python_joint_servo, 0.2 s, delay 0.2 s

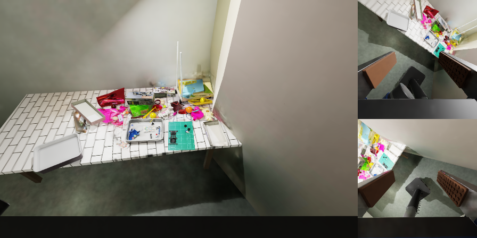R joints 44 -56 -153 -75 -111 -104, 253 -515 840, 29 -1 -96, -67 -71 -20, 75. L joints -89 -92 -152 118 -141 157, 245 525 836, 49 0 -87, 58 -75 33, 75. Torso joints 447. Base. Camera 22 -1 1214, 66 0 -75, 0 -100 0
right.servo_j([0.772, -0.974, -2.672, -1.301, -1.941, -1.810])
right.gripper.move(0.075)
left.servo_j([-1.559, -1.602, -2.649, 2.068, -2.461, 2.739])
left.gripper.move(0.075)
torso.move(0.447)
base.move(0.000, 0.000, 0.000)

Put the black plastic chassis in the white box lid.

base.move(0.018, 0.008, -0.006)
